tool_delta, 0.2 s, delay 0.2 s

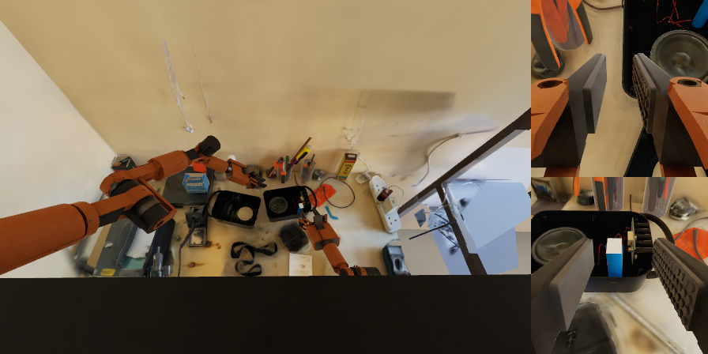R 166 831 386, -16 52 84, 98 -1 19, 43. L -15 846 531, 66 74 14, 21 0 -98, 20. Base. Camera 964, 0 83 55, 100 0 0

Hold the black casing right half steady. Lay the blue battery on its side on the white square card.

R492498505500500500502 L499501509500500500502 B500500500
